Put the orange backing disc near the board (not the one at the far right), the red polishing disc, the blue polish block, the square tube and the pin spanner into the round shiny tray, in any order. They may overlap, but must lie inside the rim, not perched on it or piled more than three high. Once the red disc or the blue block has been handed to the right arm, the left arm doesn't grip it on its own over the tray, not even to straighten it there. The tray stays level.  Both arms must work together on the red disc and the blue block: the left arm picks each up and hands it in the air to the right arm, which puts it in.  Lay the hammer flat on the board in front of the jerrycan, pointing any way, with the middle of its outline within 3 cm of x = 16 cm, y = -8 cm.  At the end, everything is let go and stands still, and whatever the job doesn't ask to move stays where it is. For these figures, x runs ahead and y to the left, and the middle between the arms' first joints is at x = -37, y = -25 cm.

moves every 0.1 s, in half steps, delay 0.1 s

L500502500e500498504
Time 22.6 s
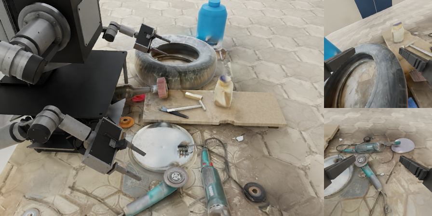C540 R483672382578562491491498400092e358649380 L509674588592538493481530406092e366646604

L498504500502504502500e503496520
L494508502502508504500e505490540
L492514503502512506500e508482558
L490516503503514508500e513476571
L490518503503516510500e520470583
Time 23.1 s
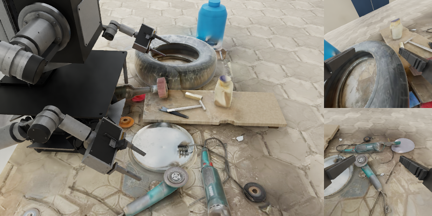C540 R483672382578562491491498400092e358649380 L507677589590542489474530408092e367643613

L488518503505518512500e526462592
L486518503505520514500e537452598
L488518499505522516500e547444601
L488516495505524518500e559440600
L489514489505526518500e571432595
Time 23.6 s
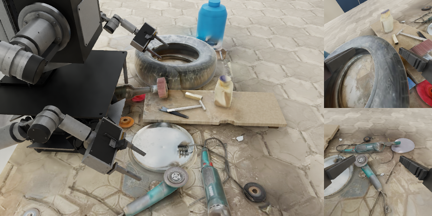C540 R483672382578562491491498400092e358649380 L503682590581554475455528415092e376631638

L489514483505526518500e582428589
L488512477505526518500e594428578
L486512469503526520500e601428565
L483510461504526522500e608430553
L481510457505524520500e613436538
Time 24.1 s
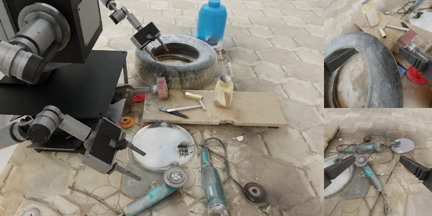C540 R483672382578562491491498400092e358649380 L500686584562568461432521429092e399612658

L479510453503524520500e612440524
L474510450503524520500e611446512
L472510450503522518500e604454503
L471510452503520516500e596462493
L469510456503516516500e585470488
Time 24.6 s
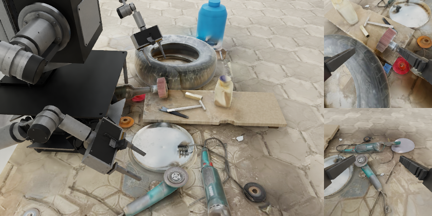C540 R483672382578562491491498400092e358649380 L493688572540578452417509446092e427598664

L469510460503516516500e575476485
L482504469503512510500e561480486
L484504477502508506500e541486487
L491502489502506504500e524492492
L498500496e510496497
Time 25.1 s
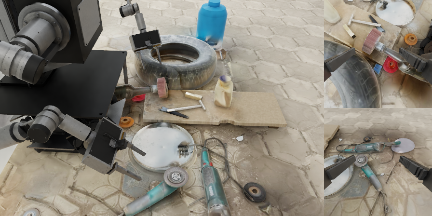C540 R483672382578562491491498400092e358649380 L487690563526583450411501454092e443592661

hold
hold
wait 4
L500502502e498502500
L496510504502504500500e500502500
L495518508506508500500e504504498
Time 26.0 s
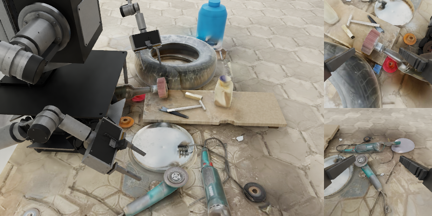C540 R483672382578562491491498400092e358649380 L486690562525583450410500456092e444592660

L491526515508512499500e506504498
L487534517508516499500e508506497
L487538517510518499500e510508495
L483542519510520499500e510512493
L479546517510522499500e510514493
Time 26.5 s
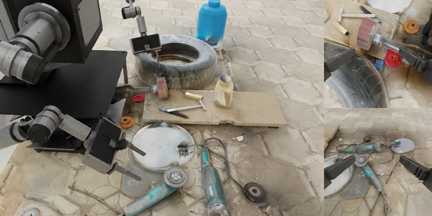C540 R483672382578562491491498400092e358649380 L484698567519587454405505470092e446594659

L479548517510524499500e511516491
L475548514508526501500e511520491
L473546510506528502500e509522491
L470546506504528502500e509524491
L470546502502526502500e507528491
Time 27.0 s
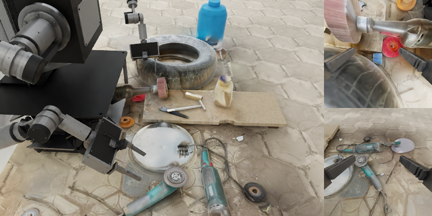C540 R483672382578562491491498400092e358649380 L478711571508590458400508496092e449599657

L470544498500526500500e503530490
L468540494498526500500e503530490
L467536490498524502500e501532490
L469532486496522502500e499532490
L467530484494520502500e495530490
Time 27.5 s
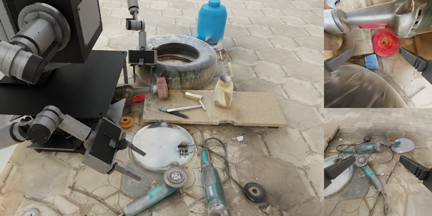C540 R483672382578562491491498400092e358649380 L471721570498590456403508521092e449607654

L471526484492516501500e493530492
L473522482492514501500e493526492
L477520484494512500500e493524492
L479516485494510500500e494522494
L481512487494508500500e494518494
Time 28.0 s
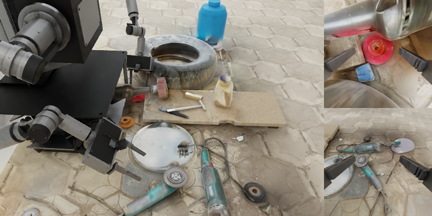C540 R483672382578562491491498400092e358649380 L464728566491587452407510535092e448614653

L487508491496506500500e496512496
L494504494e498508498
Le500504498
hold
hold
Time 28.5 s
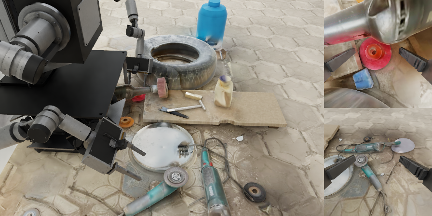C540 R483672382578562491491498400092e358649380 L462729564489586450408511538092e447616652

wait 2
L500510494
L497520488498500500500
L497522486
L497522486
L497522486498502500500
L495522486
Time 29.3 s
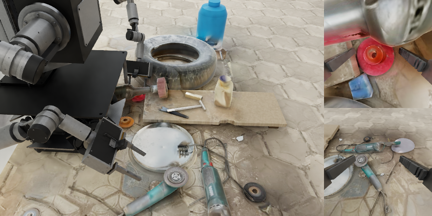C540 R483672382578562491491498400092e358649380 L462734561489585449408511539092e449620649

L497518486
L497516488
L497512492
L498508494
L494504502
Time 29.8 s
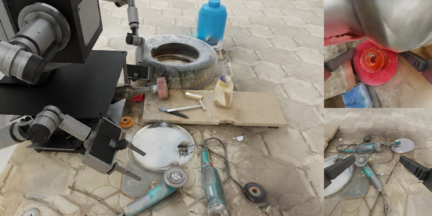C540 R483672382578562491491498400092e358649380 L461738558489585449409511539092e451623647

L491502511
L487498513500496504500
L481498511502494506500
L479498511508492505500
L477498512514490505500
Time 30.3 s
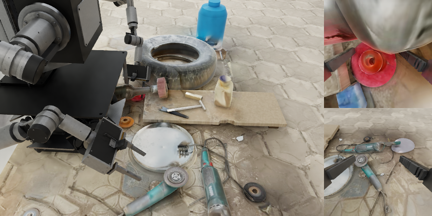C540 R483672382578562491491498400092e358649380 L458738559489585449407509536092e449623647

L477498512516492505500
L477498512517494507500
L477498512517490507500
L477498514516488505500
L477502514512488497500
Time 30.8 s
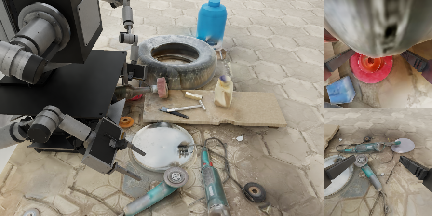C540 R483672382578562491491498400092e358649380 L453737562489591461404500528093e443625648

L477506514510488493500
L475504514504486498500
L477500512498482504500
L479502513500482504500
L479502513504480502500
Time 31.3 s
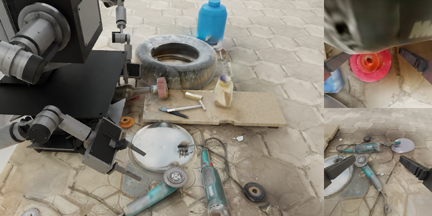C540 R483672382578562491491498400092e358649380 L448737564496593463401501515093e434626651

L479502513504480500500
L477504514502482500500
L477504514502482502500
L479502513502480502500
L477504516502480502500
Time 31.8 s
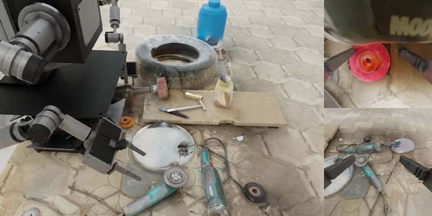C540 R483672382578562491491498400092e358649380 L444736567503593464400502498093e425626653

L477504516500482502500
L485490515500480502500
L491478517502480502500
L497476516502486500500
L501478518500486500500
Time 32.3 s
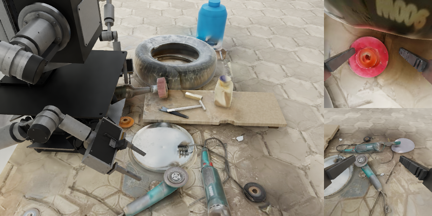C540 R483672382578562491491498400092e358649380 L440735572507594466402500480093e418623655

L503486520500490500500
L504494522500494500500
L503496512
L503496512500496500500
L505494516500494500500
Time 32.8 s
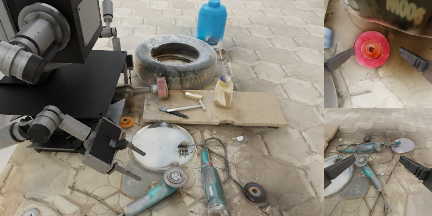C540 R483672382578562491491498400092e358649380 L441732576510594467404500473093e415617658

L503496516
L503496514500496500500
L505496512
L503496510500498500500
L503496510500496500500
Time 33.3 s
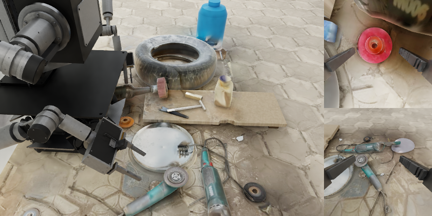C540 R483672382578562491491498400092e358649380 L442730580511594467405500469093e415614659

L503498510
L503498510
L503498508500498500500
L502498506
L503498508500498500500
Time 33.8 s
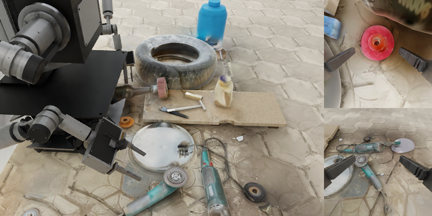C540 R483672382578562491491498400092e358649380 L443729582512594467406500467093e414612660

L503498508
L501498508500496500500
L502498506
L500498506
L503498508500498500500
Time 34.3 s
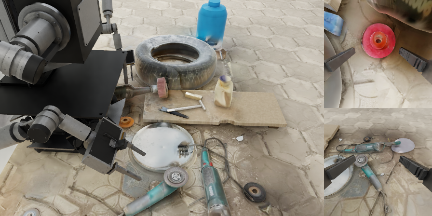C540 R483672382578562491491498400092e358649380 L443729584512594467407500464093e414610660

L503498508
L502496506500498500500
L500498504
hold
hold
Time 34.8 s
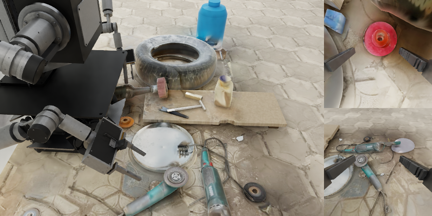C540 R483672382578562491491498400092e358649380 L444728586513594468407500463093e414609661

hold
L500510498500504500500
L500520498502510500500
L500522496502510500500
L500522496500510500500
L500522496500510500500
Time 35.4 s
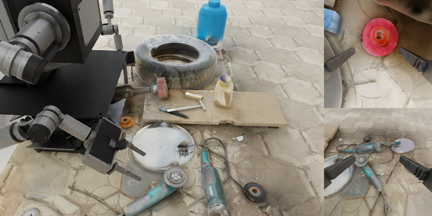C540 R483672382578562491491498400092e358649380 L443732586511594468405500469093e415611660

L502522496500510500500
L502522498500508500500
L502522498
L500522496
L500522494
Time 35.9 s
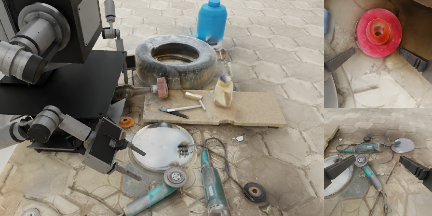C540 R483672382578562491491498400092e358649380 L443738586509594468403500475093e417616658

L503514486
L506504478
L506502478
L504500478
L503500488500500500484
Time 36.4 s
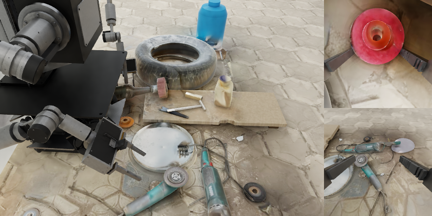C540 R483672382578562491491498400092e358649380 L444741582509594468403501475093e418620656

L502500498500500500484
L500500500500500500485
L500500500500500500485
L500500500500502500485
L494494506
L489490515
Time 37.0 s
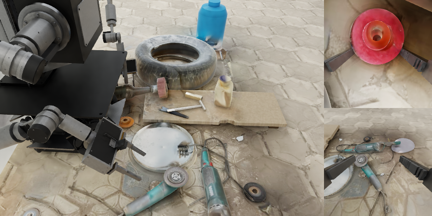C540 R483672382578562491491498400092e358649380 L444741580509594468403500475092e418621656

L487488519
L485488517
L485488517
L485488519
L487488517
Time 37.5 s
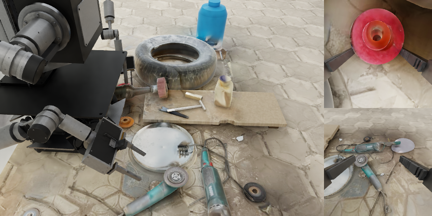C540 R483672382578562491491498400092e358649380 L441738585508594468403500476092e416616658

L487488517
L489484517
L493482517
L511470509
L526456504
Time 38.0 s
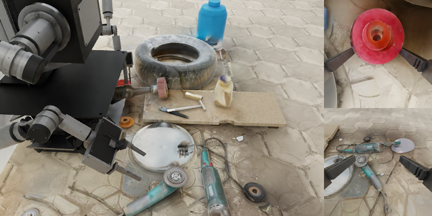C540 R483672382578562491491498400092e358649380 L438733589508594468403500476092e415609661

L550440501
L564428496
L572424491
L571422487
L564428466494500498490
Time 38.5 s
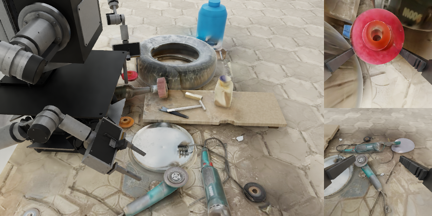C540 R483672382578562491491498400092e358649380 L453716587508594467403500476092e419601663

L556434446488502497490
L551438432486504497490
L549440426486506497490
L547440425486506497490
L547440427488504497490
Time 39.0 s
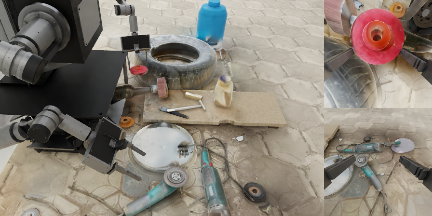C540 R483672382578562491491498400092e358649380 L467698572509590457402499479092e426605661

L547440427488504497490
L547440425486506497490
L547440425486506497490
L545440425486506497490
L545438425486506497490e560534464
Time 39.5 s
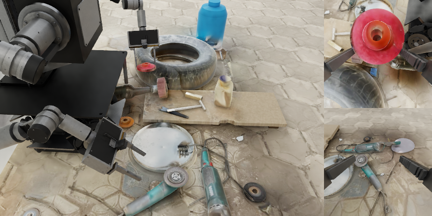C540 R483672382578562491491498400092e358649380 L479682551508584446401499484092e440613655

L545438425486504497490e561530460
L541442429486504499490
L541446433488506497490
L530458448492504497490
L520472465494502498490
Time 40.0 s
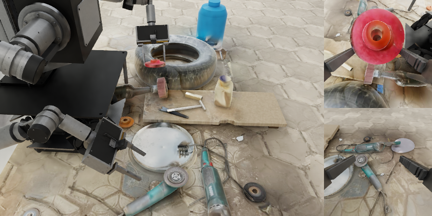C540 R483672382578562491491498400092e358649380 L491667533508576436401500487092e455619646

L511486483
L502496496
hold
hold
hold
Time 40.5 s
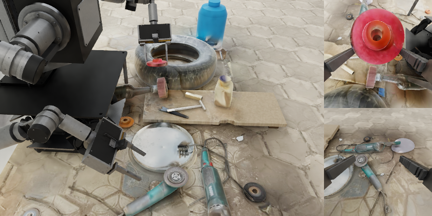C540 R483672382578562491491498400092e358649381 L493665530508575434401500488092e459619644

hold
R505504508504500500500e504504502
R514518531516498501500e519516507
R529532566530496504500e539530511
R545538601542494505500e561544516
R556536636553488508500e578548521
R562524668561482510500e596550525
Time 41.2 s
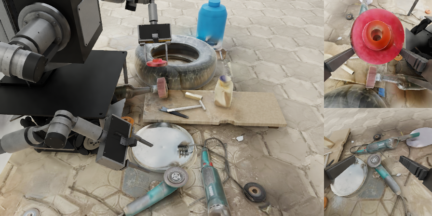C540 R491679400575565511494523403092e368655383 L493665530508575434401500488092e459619644

R563504692565478512500e610546528
R555484711565470516500e626540529
R541462720561464518500e636530531
R525444715554460522500e644516530
R508430702546454523500e648502530
